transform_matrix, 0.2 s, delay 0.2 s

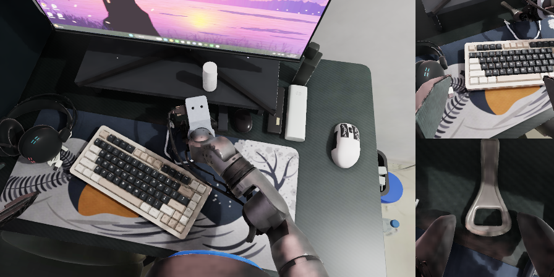R 398 68 11, 70 21 -68, 28 -96 -1, 55. L 163 338 225, 71 -42 -57, -49 -87 3, 82. Camera 90 11 670, 37 3 -93, 8 -100 0
right matrix: 0.655 0.275 0.704 0.398 0.177 -0.961 0.211 0.068 0.735 -0.013 -0.678 0.011; gripper: 0.055
left matrix: 0.505 -0.493 0.708 0.163 -0.259 -0.869 -0.421 0.338 0.823 0.029 -0.567 0.225; gripper: 0.082

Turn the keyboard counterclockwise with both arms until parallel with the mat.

right matrix: 0.645 0.306 0.700 0.388 0.208 -0.952 0.224 0.074 0.735 0.001 -0.678 0.022; gripper: 0.056
left matrix: 0.510 -0.478 0.715 0.168 -0.251 -0.878 -0.408 0.337 0.823 0.029 -0.568 0.216
